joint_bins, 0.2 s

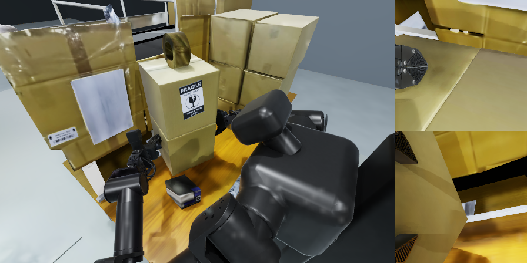R joints 15 -26 -4 -146 -123 -26 -58, 459 -272 317, 85 15 -51, -53 22 -82, 103. L joints -38 40 -38 -109 64 34 -9, 546 -18 345, 51 -82 -25, -80 -56 23, 0. Camera -9 375 941, 46 -60 -65, -79 -61 0

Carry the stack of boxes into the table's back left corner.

115 129 146 131 138 125 122 255 136 141 136 123 132 123 127 0
